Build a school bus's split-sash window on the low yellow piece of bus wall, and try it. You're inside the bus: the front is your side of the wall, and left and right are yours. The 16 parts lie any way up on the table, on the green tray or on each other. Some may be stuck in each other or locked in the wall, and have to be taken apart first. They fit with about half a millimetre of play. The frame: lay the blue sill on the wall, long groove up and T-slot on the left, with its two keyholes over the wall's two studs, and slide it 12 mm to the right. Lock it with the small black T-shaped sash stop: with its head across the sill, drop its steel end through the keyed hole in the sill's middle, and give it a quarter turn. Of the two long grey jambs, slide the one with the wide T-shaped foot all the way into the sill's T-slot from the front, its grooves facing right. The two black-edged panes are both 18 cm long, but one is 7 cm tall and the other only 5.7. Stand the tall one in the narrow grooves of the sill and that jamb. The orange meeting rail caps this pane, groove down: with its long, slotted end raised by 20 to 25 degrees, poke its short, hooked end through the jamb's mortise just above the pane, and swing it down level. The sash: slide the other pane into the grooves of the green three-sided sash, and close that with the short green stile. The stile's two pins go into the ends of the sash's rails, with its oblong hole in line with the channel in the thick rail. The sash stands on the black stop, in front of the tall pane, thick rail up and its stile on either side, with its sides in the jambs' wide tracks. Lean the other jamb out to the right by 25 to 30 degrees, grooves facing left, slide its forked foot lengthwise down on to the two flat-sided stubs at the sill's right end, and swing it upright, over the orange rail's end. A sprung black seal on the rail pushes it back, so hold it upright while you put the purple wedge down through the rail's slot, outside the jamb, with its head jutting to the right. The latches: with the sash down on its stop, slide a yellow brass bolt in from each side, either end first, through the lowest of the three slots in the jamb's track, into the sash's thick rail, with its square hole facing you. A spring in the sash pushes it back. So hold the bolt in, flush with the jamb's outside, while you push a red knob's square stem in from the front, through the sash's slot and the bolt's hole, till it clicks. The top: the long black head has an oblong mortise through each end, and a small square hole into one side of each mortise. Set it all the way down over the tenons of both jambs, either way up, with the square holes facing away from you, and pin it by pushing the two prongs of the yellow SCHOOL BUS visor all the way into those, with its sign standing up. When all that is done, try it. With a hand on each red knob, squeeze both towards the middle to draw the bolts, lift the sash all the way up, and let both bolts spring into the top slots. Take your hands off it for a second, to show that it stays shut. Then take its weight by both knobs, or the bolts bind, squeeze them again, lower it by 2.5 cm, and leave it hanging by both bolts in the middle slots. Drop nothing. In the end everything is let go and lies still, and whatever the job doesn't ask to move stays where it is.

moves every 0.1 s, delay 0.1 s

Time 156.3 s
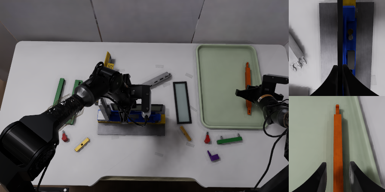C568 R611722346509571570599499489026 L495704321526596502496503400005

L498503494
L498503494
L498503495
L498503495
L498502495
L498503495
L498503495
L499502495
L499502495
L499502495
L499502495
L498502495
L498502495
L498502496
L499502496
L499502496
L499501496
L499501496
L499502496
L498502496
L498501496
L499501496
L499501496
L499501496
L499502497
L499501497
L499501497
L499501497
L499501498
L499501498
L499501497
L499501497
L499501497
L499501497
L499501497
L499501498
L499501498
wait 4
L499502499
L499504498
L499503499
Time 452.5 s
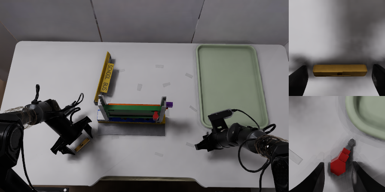C568 R565731294484598514594510534032 L446732291528591471571500570080

R500501500500500500468 L500500500500500500460
R500501500500500500483 L500500500500500500460
R500501500500500500484 L500500500500500500460
R500501500500500500484 L500500500500500500460
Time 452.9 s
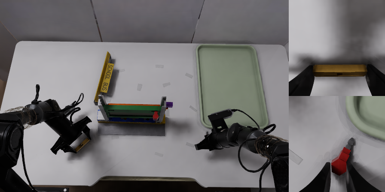C568 R565731294484598514594510534017 L446732291528591471571500570064

L500500500500500500460
hold
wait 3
R500488499 L500487500
R500475500 L500475500
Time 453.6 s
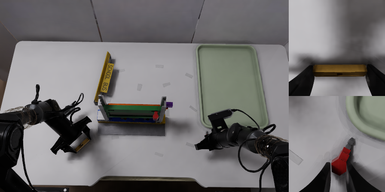C568 R565731295484598515594510534017 L447731291528591471571500570064

R496463505500500501490 L502475504504503501490
R492456510501499502490 L504481508508505502490
R490454513502498503490 L506488512512507502490
R493466510 L504492510510505502490
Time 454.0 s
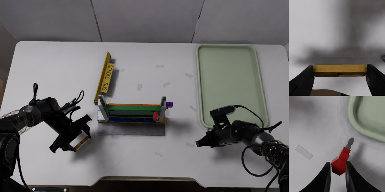C568 R563720297482597515593512534017 L448725292527593476574496567064

R492467510 L500496514511504502490
R489463512502498500490 L497498517513504502490
R487456516504498501490 L496498521515505502490
R492467511503499500490 L497498516512505502490
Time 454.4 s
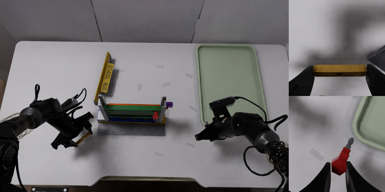C568 R560711300481597516593513536017 L449725297525596485576491565064

R491467510503499500490 L497498517512504502490
R488464511504499500490 L497498519514504502490
R484456514505499501490 L496498523516505503490
R489466510504499501490 L497497519513504502490
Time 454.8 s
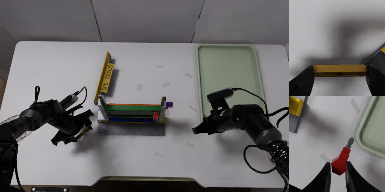C568 R556702304480596518592513538017 L448725301523597495579484560064

R487467509504499501490 L497497520513503502490
R484464508504498500490 L496497521514504503490
R479458510505498501490 L495497525517504503490
R476456509505499501490 L495496528518503504490
